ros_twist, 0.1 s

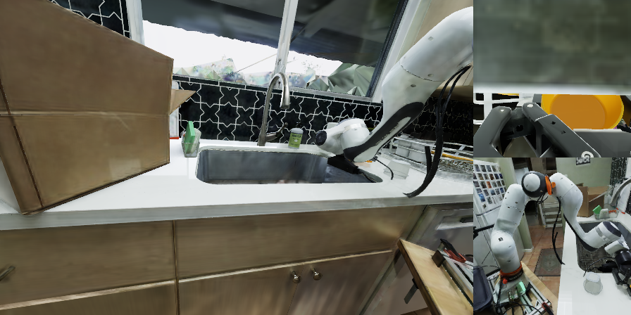R 564 286 276, 73 -63 -26, 65 76 -2, 75. Camera -426 471 460, 81 49 -33, 54 -83 10

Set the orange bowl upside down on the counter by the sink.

twist: {linear: {x: -0.017, y: 0.010, z: -0.014}, angular: {x: 0.10, y: 0.11, z: -0.01}}
gripper: {position: 0.034}
